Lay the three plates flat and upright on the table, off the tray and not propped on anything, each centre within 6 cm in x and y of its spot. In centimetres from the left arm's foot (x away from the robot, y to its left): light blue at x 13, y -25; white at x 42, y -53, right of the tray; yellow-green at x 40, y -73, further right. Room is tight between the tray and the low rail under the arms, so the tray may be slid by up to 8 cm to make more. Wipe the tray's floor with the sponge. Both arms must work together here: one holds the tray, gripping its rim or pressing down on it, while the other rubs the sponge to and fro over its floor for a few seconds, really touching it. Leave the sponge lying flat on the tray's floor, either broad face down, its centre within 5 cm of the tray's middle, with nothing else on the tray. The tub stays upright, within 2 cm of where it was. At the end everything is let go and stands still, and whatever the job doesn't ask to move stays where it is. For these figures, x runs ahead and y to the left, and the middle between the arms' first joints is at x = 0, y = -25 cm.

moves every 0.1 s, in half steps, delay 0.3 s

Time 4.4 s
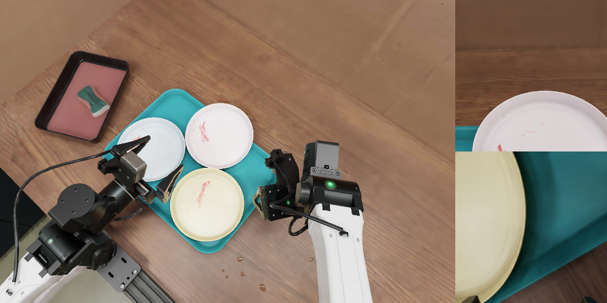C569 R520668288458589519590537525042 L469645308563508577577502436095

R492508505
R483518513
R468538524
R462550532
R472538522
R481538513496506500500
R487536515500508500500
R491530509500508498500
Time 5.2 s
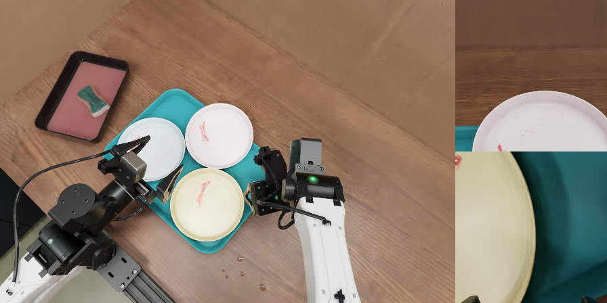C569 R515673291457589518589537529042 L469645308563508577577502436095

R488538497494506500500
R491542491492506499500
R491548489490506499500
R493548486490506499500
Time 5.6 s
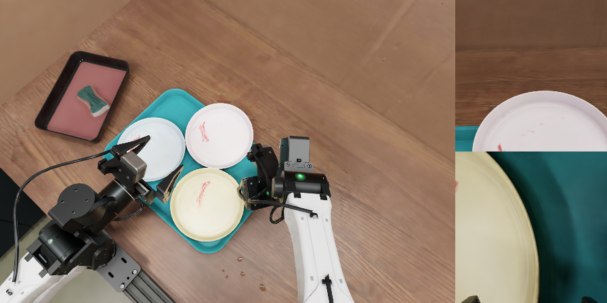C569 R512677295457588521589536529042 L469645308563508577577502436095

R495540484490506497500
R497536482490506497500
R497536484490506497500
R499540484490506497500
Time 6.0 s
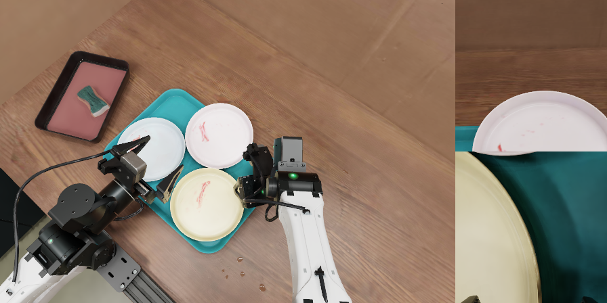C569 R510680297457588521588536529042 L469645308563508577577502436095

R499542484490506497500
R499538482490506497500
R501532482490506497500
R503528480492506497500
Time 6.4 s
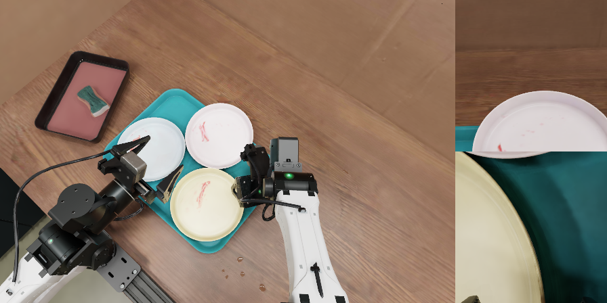C569 R508682297457588521588537529042 L469645308563508577577502436095

R505526482492506497500
R505526480492506497500
R505524482492506497500
R505518486492506497500
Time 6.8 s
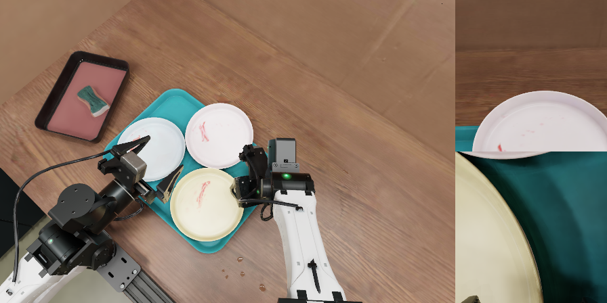C569 R508684297457588521588537529042 L469645308563508577577502436095

R505508492
R502504496
R500504496
hold
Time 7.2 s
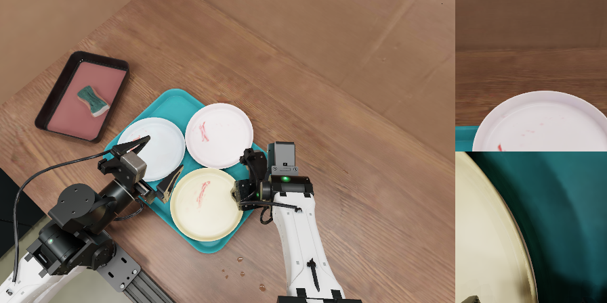C569 R508686296458589519589537526042 L469645308563508577577502436095

hold
hold
R500500500500498500460
R500500500500498500460
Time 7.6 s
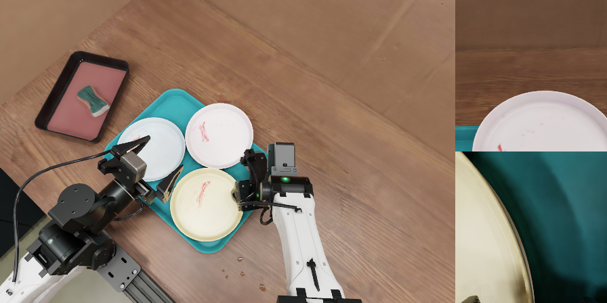C569 R509687295458589519590537525042 L469645308563508577577502436095

R500500500502498500482
hold
hold
hold
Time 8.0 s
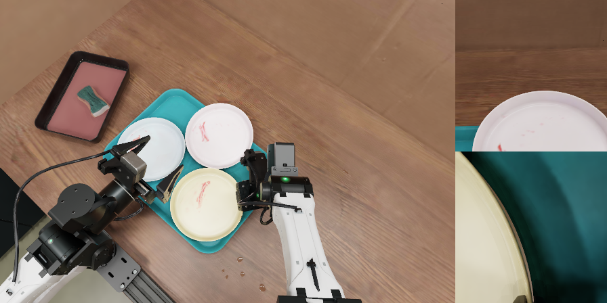C569 R509687295458589519590537525003 L469645308563508577577502436095

R498492500
R498484498
R496468498
R494452498
R496434502
R497414512508500499497
R498402524514500499497
R498390534518500499497
R500400536522500499497
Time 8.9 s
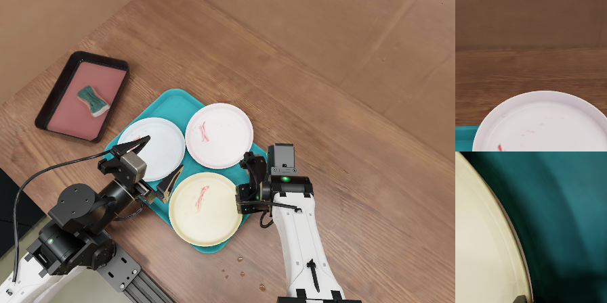C569 R508686291458590513589539522003 L469645308563508577577502436095

R500416534522500499497
R498432528518500501497
R498438528518500501497
R498440528518500501497
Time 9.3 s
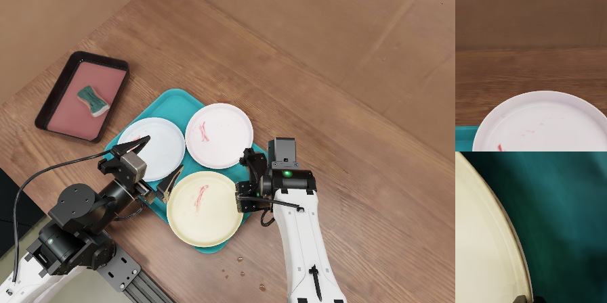C569 R508680291458590512590538522003 L469645308563508577577502436095

R498440526518500501497
R499446522516500501497
R499460516510500501497
R497482508
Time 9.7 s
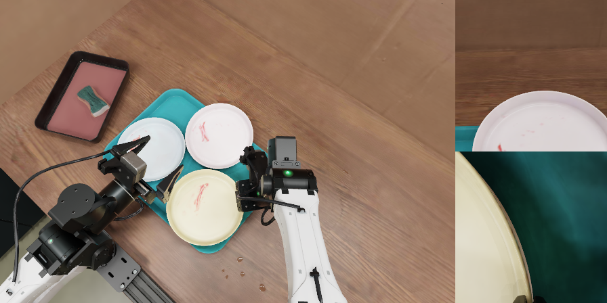C569 R508678293459590514590538523003 L469645308563508577577502436095

hold
R498508496
R498508496
R498508496
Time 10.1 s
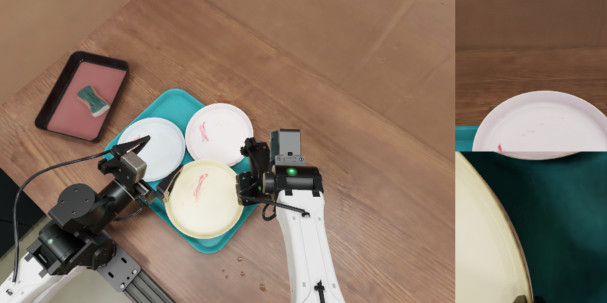C569 R508671296459589520590536525003 L469645308563508577577502436095

R498506496
R498508496
R500506498
R500506498
R500506498
R500506498
R500506498
R500506498
R500506498
R500506498
R500506498
R500506498
R513506491500504500497
R523506481500510500497
R547504463498518500497
R565488452500528500497
R570472465506528498497
R576470467508532499497
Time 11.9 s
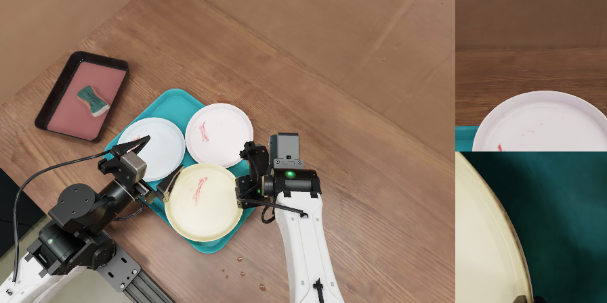C569 R508675293458589518590537524003 L469645308563508577577502436095

R575478459506532498497
R582486447500536498497
R564486464500528498497
R564486466502528496497
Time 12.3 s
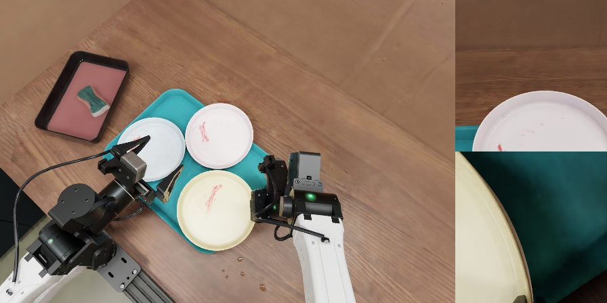C569 R517674286460589524592537513003 L469645308563508577577502436095

R569488460504530496497
R584488447502536496497
R567486462502528496497
R565488462502528494497
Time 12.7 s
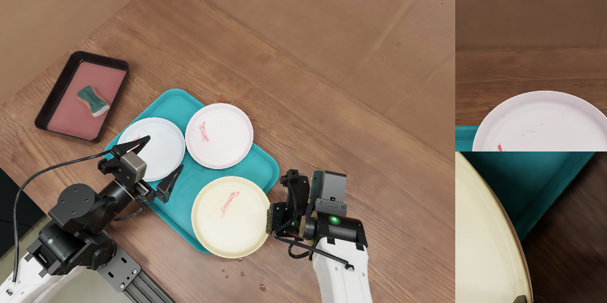C569 R526674280463589528592538501003 L469645308563508577577502436095

R569492456502528496497
R582494445500534496497
R567492462502528496497
R561490462502526494497
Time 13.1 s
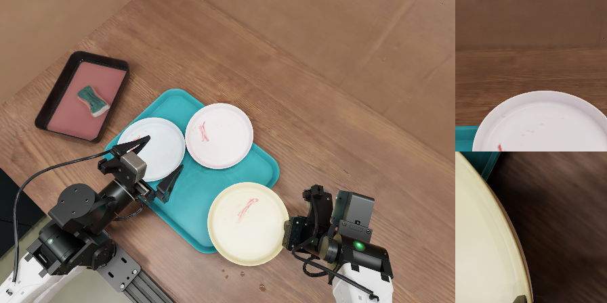C569 R536673273467589533592538488003 L469645308563508577577502436095

R565492456502528496497
R580492445500534496497
R563492460502528496497
R561494458500526496497
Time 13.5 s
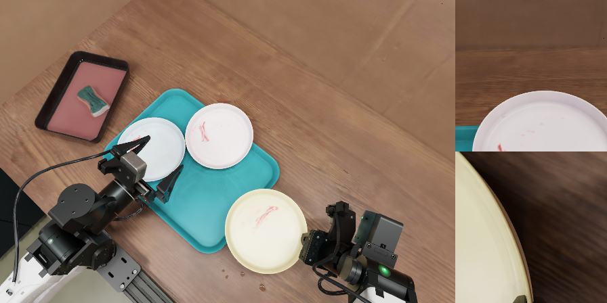C569 R545673266472589537589538476003 L469645308563508577577502436095

R565496452500528496497
R578496443500534496497
R557496456500524496497
R555494455500524494497
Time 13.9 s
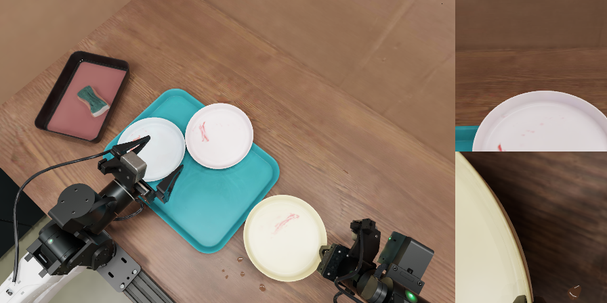C569 R555672260477589540585538464003 L469645308563508577577502436095

R561496450500526494497
R576494439500532494497
R557496456500524496497
R555496455500522496497
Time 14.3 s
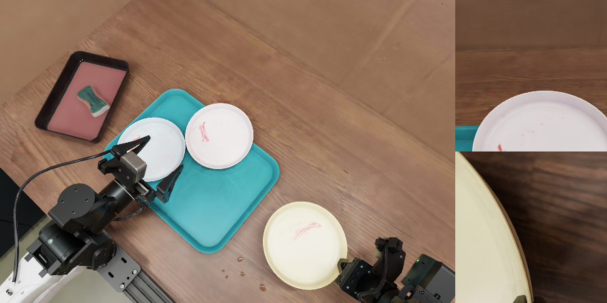C569 R564672253483589543580538453003 L469645308563508577577502436095

R559496450500524496497
R574496439500530496497
R553496453500522496497
R553496457498520496497
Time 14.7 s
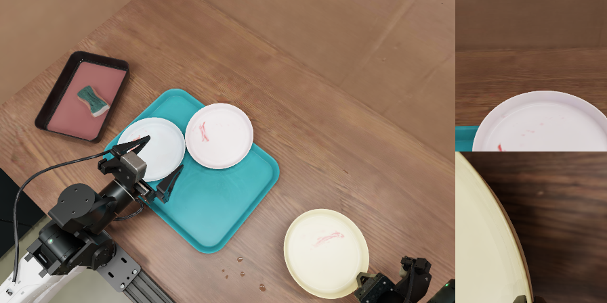C569 R574672246489589545572538442003 L469645308563508577577502436095

R561496454498524496497
R578496443498530496497
R561496458498522496497
R565496460498522496497
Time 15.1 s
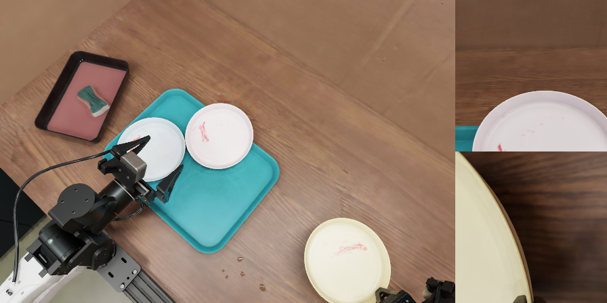C569 R583672239496589546564538433003 L469645308563508577577502436095

R573494457498524494497
R590492444498532494497
R569492458498524494497
R571492457498526496497
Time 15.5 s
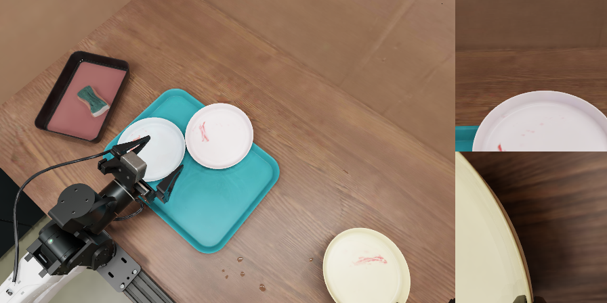C569 R590673232501589546555538426003 L469645308563508577577502436095

R577494453498528496497
R592494442498534496497
R569494454498526496497
R569492454498528496497
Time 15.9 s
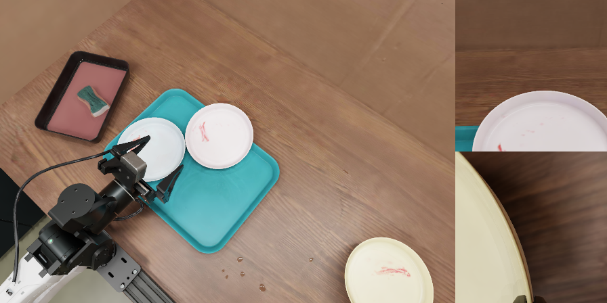C569 R600673226507589545546538420003 L469645308563508577577502436095

R575492451498530496497
R590492438498536496497
R571494451496528496497
R571496451496528496497
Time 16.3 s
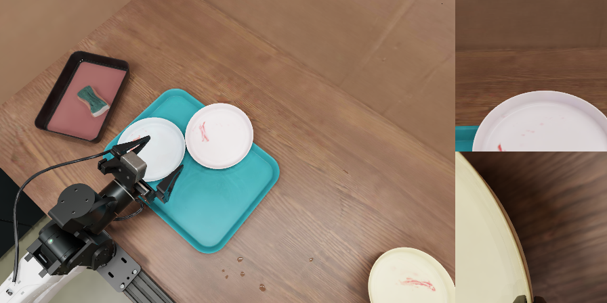C569 R609673219512589544535538414003 L469645308563508577577502436095

R576496447496530496497
R589498434496536496497
R570498444496530496497
R568510448496528496497
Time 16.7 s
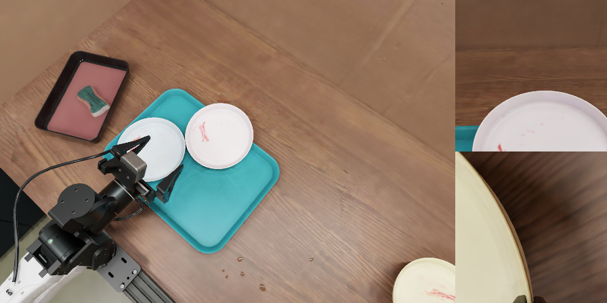C569 R618673213517589542524538411003 L469645308563508577577502436095

R565520450496528496497
R570526444496530498497
R553522449496526500497
R538522464496518498497
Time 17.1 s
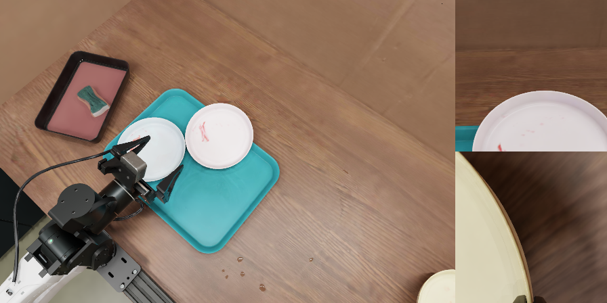C569 R628674207523589540513537408003 L469645308563508577577502436095

R528522476496512496497
R521526479496510496497
R511532479496508500497
R503534478496508504497
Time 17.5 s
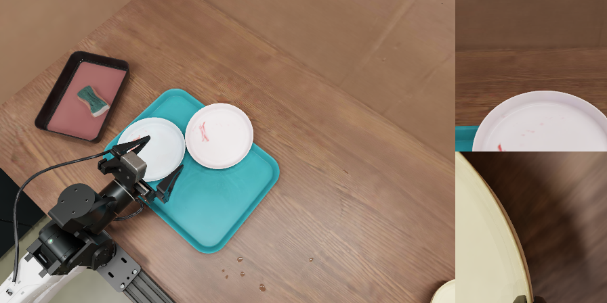C569 R633679202526589537505537407003 L469645308563508577577502436095

R497532478496508506497
R495534478496508504497
R497534478496508504497
R493538478496508506497
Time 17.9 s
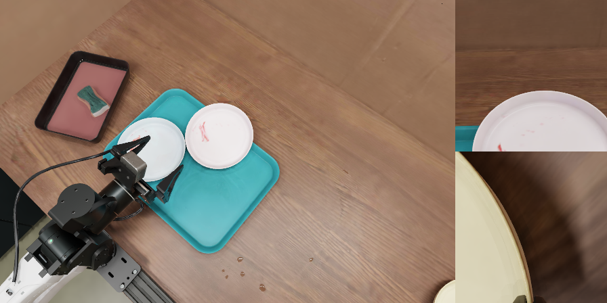C569 R636681203529588537506537407003 L469645308563508577577502436095

R493538478496508506497
R493532478496508506497
R495526478496508504497
R495522478496508504497
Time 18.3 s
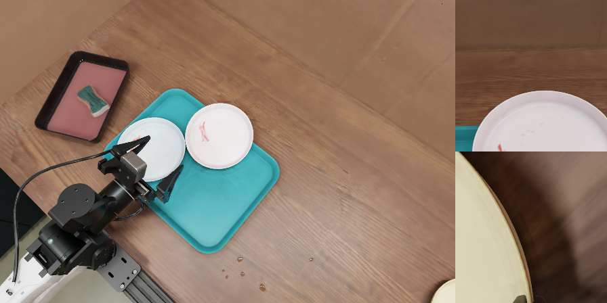C569 R636683203529588537506537407003 L469645308563508577577502436095

R495520478496508504497
R495520478496508506497
R495520478496508506497
R495518480498508504497
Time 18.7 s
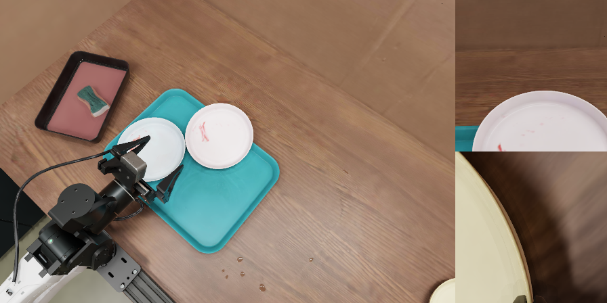C569 R636684203529588537506537407003 L469645308563508577577502436095

R497512486498504502497
R498504494
hold
hold
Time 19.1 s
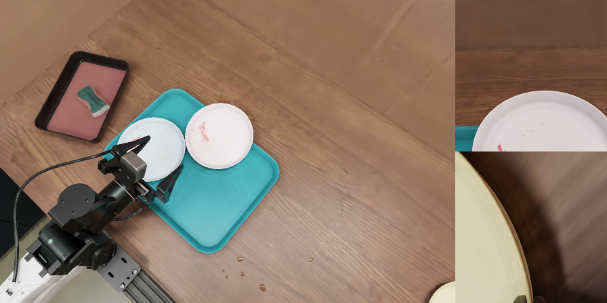C569 R635687200529589535503536407003 L469645308563508577577502436095

R502500500500500500527
R502500500500500500527
R502500500500500500517
hold
hold
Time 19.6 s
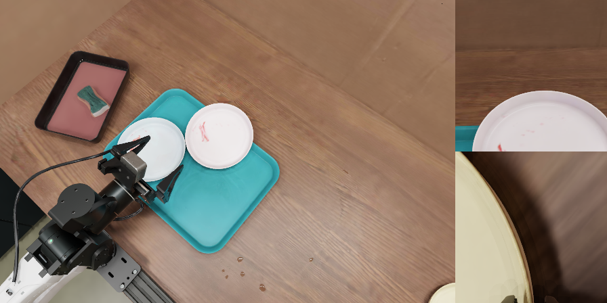C569 R635687200529589535502536407020 L469645308563508577577502436095

hold
R504492502500500500526
R508486503500500500527
R514474503500500498513
R520466501
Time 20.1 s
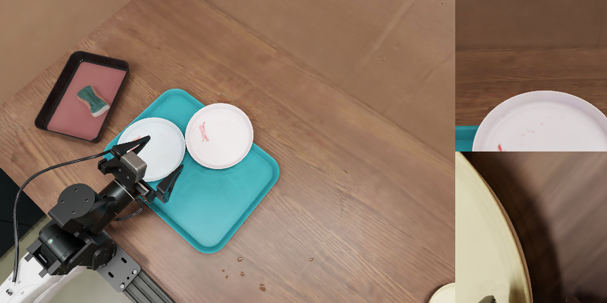C569 R635687200528589535502536407036 L469645308563508577577502436095

R526450504
R530438504
R509420517498494494500
R490402529498488494500
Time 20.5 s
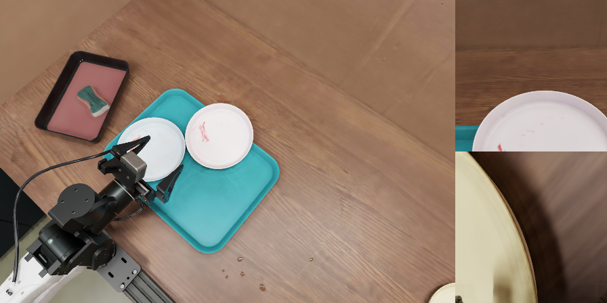C569 R635685200527590535501536407055 L469645308563508577577502436095

R473402544499484492486
R470400562501480482486
R463410574501478482493
R465438552501484488500
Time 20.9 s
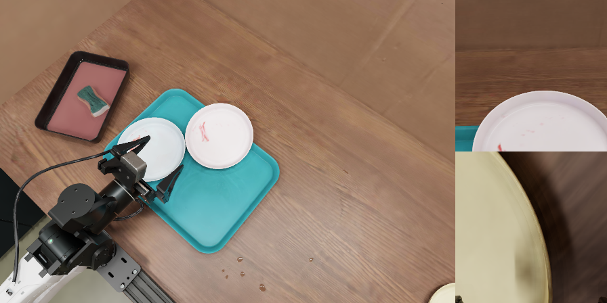C569 R632680200520592535499536407052 L469645308563508577577502436095

R449466549500486496500
R437480550498486498500
R426478565498484498500
R449472551500488494500
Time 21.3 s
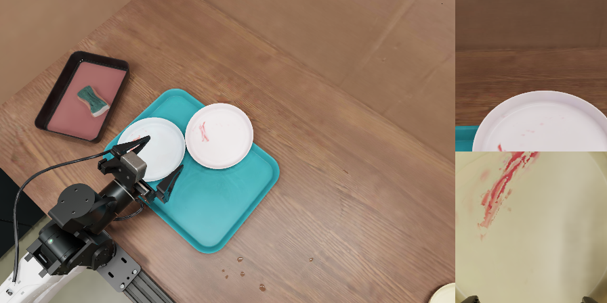C569 R628670209523590537509536407042 L469645308563508577577502436095

R453470549501488492500
R445474548500488494500
R430476562500486496500
R449474549502490494500
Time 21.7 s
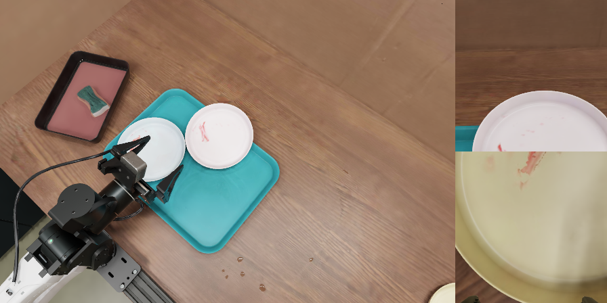C569 R619670217518591538515535408042 L469645308563508577577502436095

R451476547502490494500
R445478548500490496500
R430478562500486498500
R447478547502490496500
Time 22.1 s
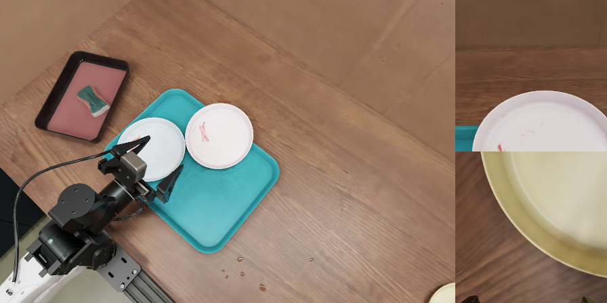C569 R610669224516591538521535409042 L469645308563508577577502436095

R447478543502492496500
R443480544500492496500
R430480558500488496500
R449480543502490494500
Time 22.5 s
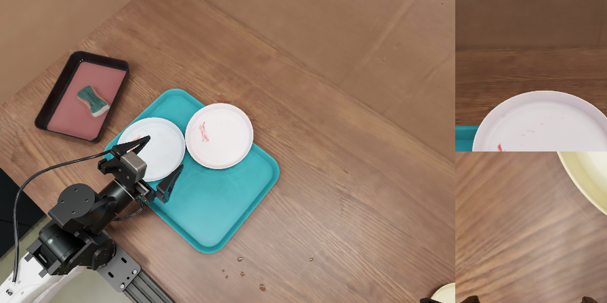C569 R602669232512591539526535410042 L469645308563508577577502436095

R449480541502492496500
R443482544502492496500
R428480557502488496500
R445480541502492496500
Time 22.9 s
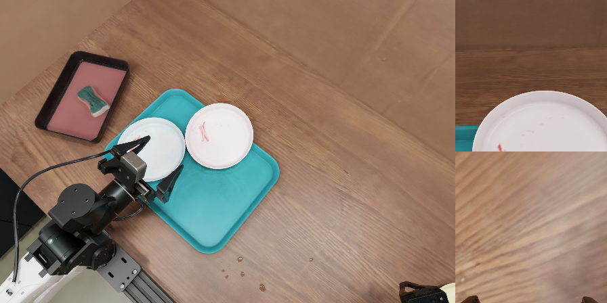C569 R593668240509592539532534412042 L469645308563508577577502436095

R449482539502492496500
R445482545502492496500
R430482556502488498500
R447482541502492498500
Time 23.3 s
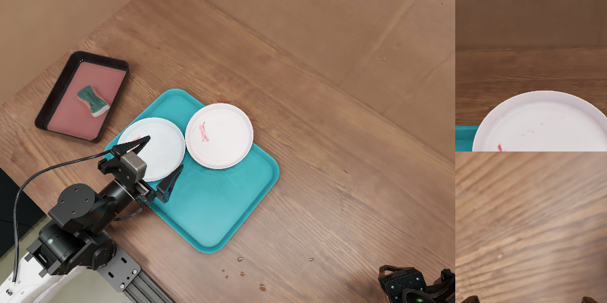C569 R584668248506592539537534414042 L469645308563508577577502436095

R449480539502492496500
R447480547502492496500
R434478560504488496500
R453478547504492496500
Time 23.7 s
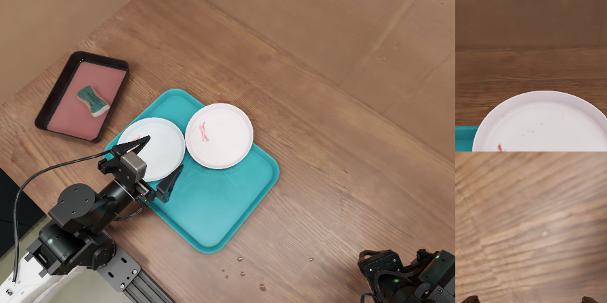C569 R575668255503592539542534416042 L469645308563508577577502436095

R459476549506492496500
R456476559504492496500
R441476572504488496500
R456478555504492496500
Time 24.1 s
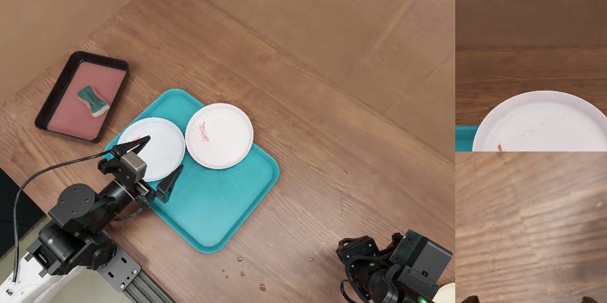C569 R565668261500593538547534418042 L469645308563508577577502436095

R457478551504492498500
R454478557504492498500
R437478570504488498500
R451480551504492498500
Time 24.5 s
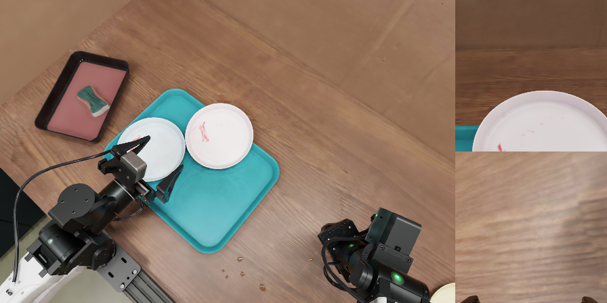C569 R557668269497593538551534421042 L469645308563508577577502436095

R453480549504492498500
R450478555504492498500
R436478566504488498500
R449480549504490498500
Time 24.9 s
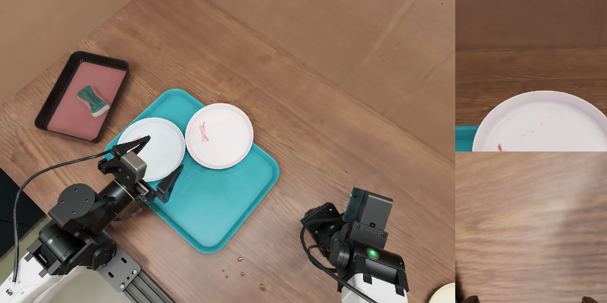C569 R549668276494592538555534424042 L469645308563508577577502436095

R451480549502490498500
R446480555502490498500
R431478568504488498500
R447480549504490498500
